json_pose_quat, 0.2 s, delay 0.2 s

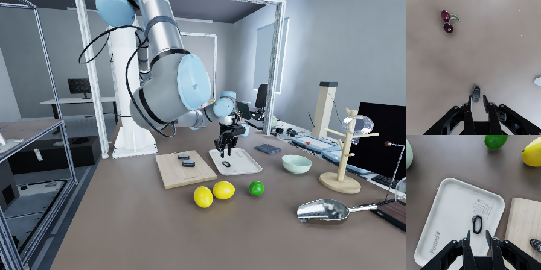R 448 -405 60, 0 0 -100, -98 -22 0, 42. L 379 441 46, 0 0 -100, 86 -51 0, 33. Camera 49 -1247 464, 29 91 -31, 95 -31 0
{"right": {"position": [0.448, -0.405, 0.060], "rotation": [0.001, 0.781, -0.624, 0.002], "gripper": 0.042}, "left": {"position": [0.379, 0.441, 0.046], "rotation": [0.001, 0.870, 0.493, -0.001], "gripper": 0.033}}

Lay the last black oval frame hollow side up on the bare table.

{"right": {"position": [0.447, -0.404, 0.036], "rotation": [0.001, 0.782, -0.623, 0.002]}, "left": {"gripper": 0.034}}
